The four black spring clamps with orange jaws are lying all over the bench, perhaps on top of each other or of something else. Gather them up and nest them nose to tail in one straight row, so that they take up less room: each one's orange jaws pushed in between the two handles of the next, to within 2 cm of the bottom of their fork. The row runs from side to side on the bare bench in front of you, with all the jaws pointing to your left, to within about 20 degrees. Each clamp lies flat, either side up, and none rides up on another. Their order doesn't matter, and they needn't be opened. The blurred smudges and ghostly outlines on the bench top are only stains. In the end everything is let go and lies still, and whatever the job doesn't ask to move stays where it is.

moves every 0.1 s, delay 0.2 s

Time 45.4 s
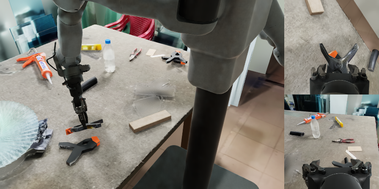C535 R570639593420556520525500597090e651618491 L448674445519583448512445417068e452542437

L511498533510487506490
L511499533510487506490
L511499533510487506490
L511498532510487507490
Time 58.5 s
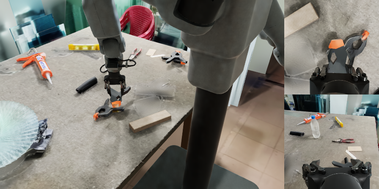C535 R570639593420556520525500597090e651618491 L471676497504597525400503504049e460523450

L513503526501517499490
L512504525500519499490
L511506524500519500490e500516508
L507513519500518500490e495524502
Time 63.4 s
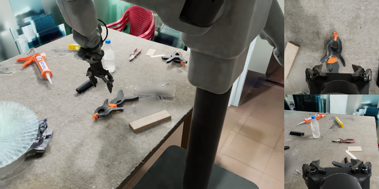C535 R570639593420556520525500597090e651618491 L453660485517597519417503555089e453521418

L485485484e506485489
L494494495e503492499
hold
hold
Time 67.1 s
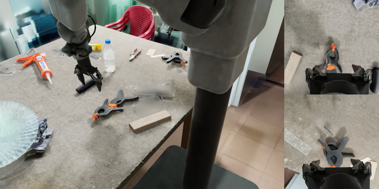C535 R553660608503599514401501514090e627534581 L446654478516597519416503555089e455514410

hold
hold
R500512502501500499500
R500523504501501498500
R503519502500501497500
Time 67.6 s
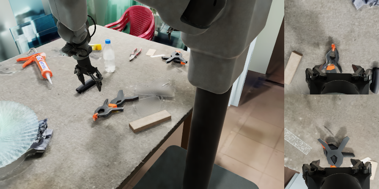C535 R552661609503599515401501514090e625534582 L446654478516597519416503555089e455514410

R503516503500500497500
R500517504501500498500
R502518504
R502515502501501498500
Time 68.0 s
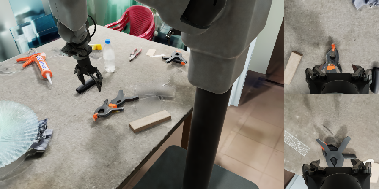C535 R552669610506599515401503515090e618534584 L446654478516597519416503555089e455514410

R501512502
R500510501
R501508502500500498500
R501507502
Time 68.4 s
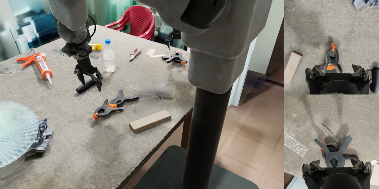C535 R553674611507598516401505516090e613534585 L446654478516597519416503555089e455514410

R500506502
R501506501
R501506500501501499500
R500505500
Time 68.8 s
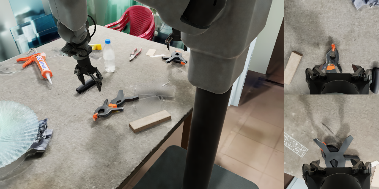C535 R553676611509598516401506516090e610535586 L446654478516597519416503555089e455514410

R499503500
hold
hold
hold
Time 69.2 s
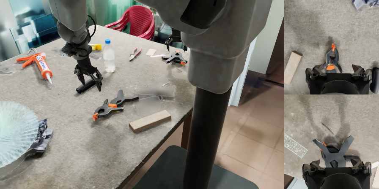C535 R553677611510598517402507516090e608536586 L446654478516597519416503555089e455514410

hold
R501509502500500500495
R502517503500500501495
R504519501
R504517499
R502513499
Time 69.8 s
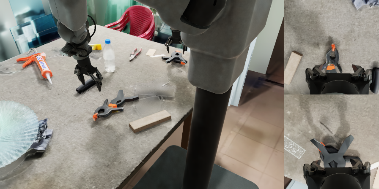C535 R553682612509598517402506517086e606537586 L446654478516597519416503555089e455514410

R502511500
R501507500500500499463
R501503500500500499463
R500500500501500500472
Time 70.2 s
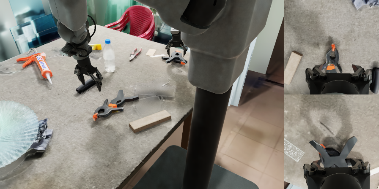C535 R553686612509598517402506517082e604539587 L446654478516597519416503555089e455514410

R501500500500500500483
R501500498500500500483
R501500499500500500483
R501493499
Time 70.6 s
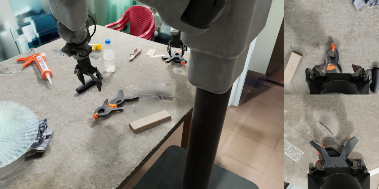C535 R553686612509598517402506517067e604539587 L446654478516597519416503555089e455514410

R501486499
R499473500
R499464501
R497475501
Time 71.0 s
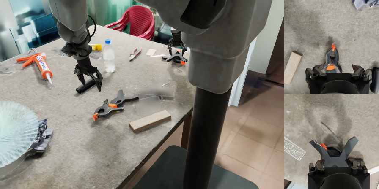C535 R554681612510598517402507516067e607538586 L446654478516597519416503555089e455514410

R496491501
hold
hold
hold
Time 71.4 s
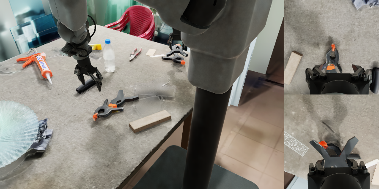C535 R553675612509598517402506517067e610535586 L446654478516597519416503555089e455514410

R494500491500492500490
R488500483500484500490
R484499478499481500490
R483499479500481501490
R482499480500481501490
R484500478499480500490
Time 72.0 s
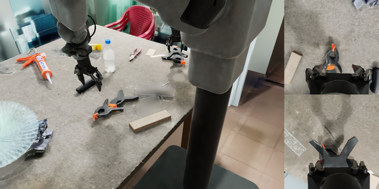C535 R548675605504598519400506493067e609533586 L446654478516597519416503555089e455514410

R483499479500480500490
R483499479500481501490
R483499478499481501490
R484499479500481500490
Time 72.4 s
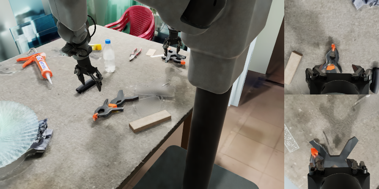C535 R543675598499598519405505469067e605532586 L446654478516597519416503555089e455514410

R484499479500480500490
R483500478499480500490
R484500479500481500490
R484500479500481500490
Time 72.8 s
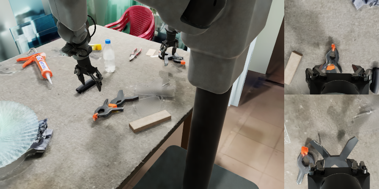C535 R535675588493598517419504441067e600530585 L446654478516597519416503555089e455514410

R485501477499480500490
R485500478499480500490
R485500478500481500490
R485500478500481500490
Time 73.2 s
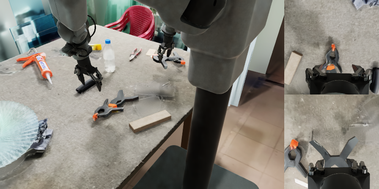C535 R529675580488598514438504421067e594528585 L446654478516597519416503555089e455514410

R485501477499480500490
R484500478499480500490
R484500478500481500490
R483500478500481500490
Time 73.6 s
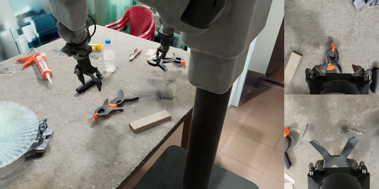C535 R523675571485598509462503408067e588526584 L446654478516597519416503555089e455514410

R484500477499480499490
R484500479500480499490
R483500481500481500490
R483500479500481500490
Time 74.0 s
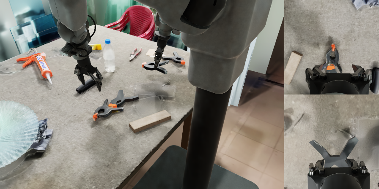C535 R518675562484599504489503401067e580525582 L446654478516597519416503555089e455514410

R483500480500481500490
R483500480500481500490
R483501480500481500490
R483501480500480500490
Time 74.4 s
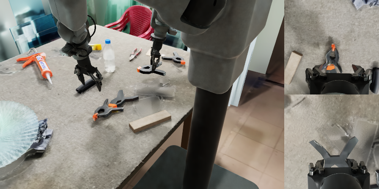C535 R512676554483599499516502401067e571524580 L446654478516597519416503555089e455514410

R483502480500480500490
R483502480500481500490
R484503480500481499490
R483504480500481499490
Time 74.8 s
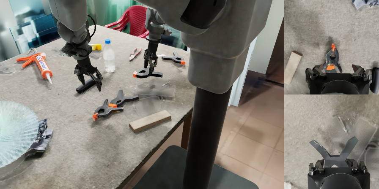C535 R506676545484599494542501409067e562524576 L446654478516597519416503555089e455514410

R482506480500480500490
R483507480500480500490
R487513484501481500490
R488517487501481500490
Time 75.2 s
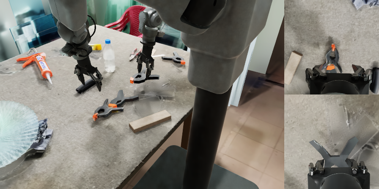C535 R500678538488599489566500424067e552525571 L446654478516597519416503555089e455514410

R493523491500487499490
R495523495500494500490e490523499
R498521497500497500490e496522503
R496514494
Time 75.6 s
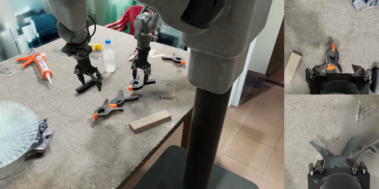C535 R497685534490599488578501437067e545529566 L446654478516597519416503555089e455514410

R494509494
R493507492
R494506494e500512503
R496503497e504510505
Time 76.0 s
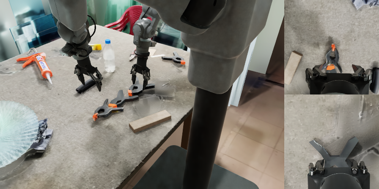C535 R496690532490599488579500439067e543535567 L446654478516597519416503555089e455514410

R496501497
R496500497
R495500496
R495500495
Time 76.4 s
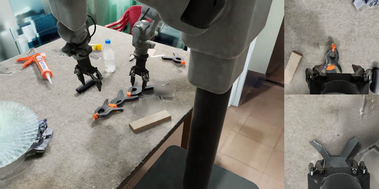C535 R495691530490599488579500439067e543538568 L446654478516597519416503555089e455514410

R495500496e503507504
R496500497e505508505
R498500498
hold
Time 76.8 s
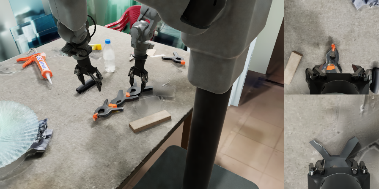C535 R493691529490599488579501439067e543539568 L446654478516597519416503555089e455514410

hold
hold
hold
R499500501500500500520
R499500501500500500520
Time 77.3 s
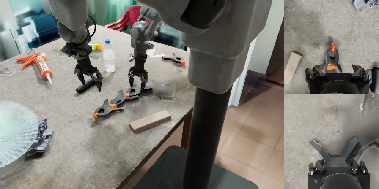C535 R493691529490599488579501439067e544540568 L446654478516597519416503555089e455514410

R499500500500500500517
R500500500500500500506
hold
hold
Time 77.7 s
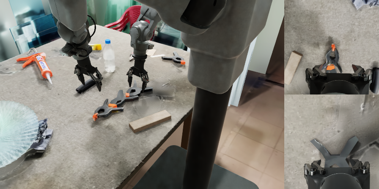C535 R493691529490599488579501439085e544539569 L446654478516597519416503555089e455514410

hold
R500485500
R500469500
R504459509500508500500
R510459519501515500500
R517465528501519499500
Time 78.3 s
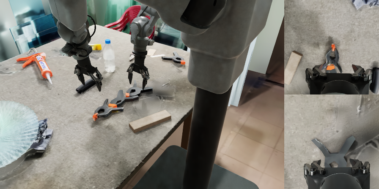C535 R494682530490599488577500436085e548533570 L446654478516597519416503555089e455514410

R520468531501520499500e532468509
R521471534501520500500e530466504
R522471536502519499500
R522471536501519499500
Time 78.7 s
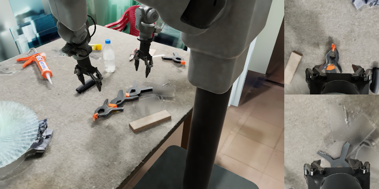C535 R502670541489599492556500417085e561522575 L446654478516597519416503555089e455514410

R521471535501520499500
R520477533501519499500e524471495
R519483530501516500500e514471490
R517488527502511499500
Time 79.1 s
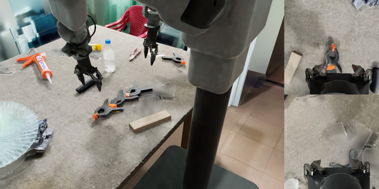C535 R510660554490599496531499405085e573513576 L446654478516597519416503555089e455514410

R517495526501512499500
R519502528500515499500e508493498
R518504527500513499500e502493496
R518506529501512498500
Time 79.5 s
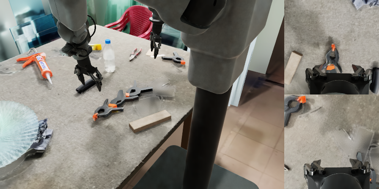C535 R517658565491600498512499401085e578507575 L446654478516597519416503555089e455514410

R518508529501514498500
R517509527501513499500
R518510526500513499500e503502502
R519511528499515499500e502503502
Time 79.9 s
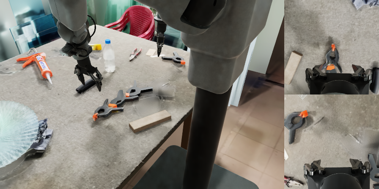C535 R524661575493600501495500400085e580507575 L446654478516597519416503555089e455514410

R518510527500513498500
R517510526500513499500
R520511528500514499500
R519510527500513498500
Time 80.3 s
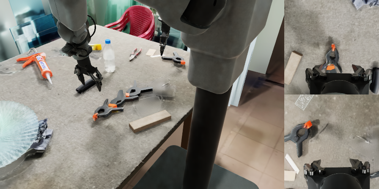C535 R530665585495600501476499403085e582509576 L446654478516597519416503555089e455514410

R519510526500514498500
R519511528500515499500
R520510526500513499500
R520510527499513499500
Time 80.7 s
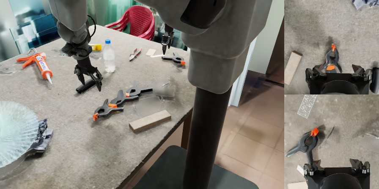C535 R537669596497600501458499409085e585513579 L446654478516597519416503555089e455514410

R520511528499515499500
R518511526500513499500
R518511524500512498500
R517511523499512498500
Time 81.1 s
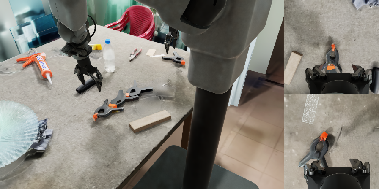C535 R544672606498600501442499419085e588518581 L446654478516597519416503555089e455514410

R516511522500511499500e509515506
R512509516500508500500e509513505
R508510510499508500500
R505511507499507499500
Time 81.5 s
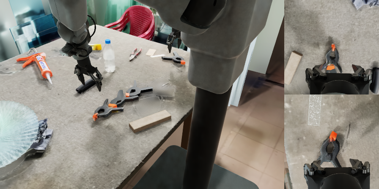C535 R550676614500600500431500428085e590522583 L446654478516597519416503555089e455514410

R504510506500506499500
R503508504500505499500
R502506504500504500500
R502506503500503500500
